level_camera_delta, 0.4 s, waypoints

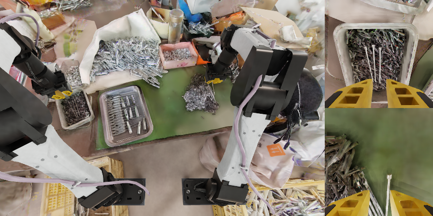R 240 529 402, -7 100 0, 100 7 4, 22. L -384 458 282, 0 100 -1, 87 1 50, 15. Camera 550, 0 90 44, 100 0 0

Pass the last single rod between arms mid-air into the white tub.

R512483511504502492499 L500500500500500500499
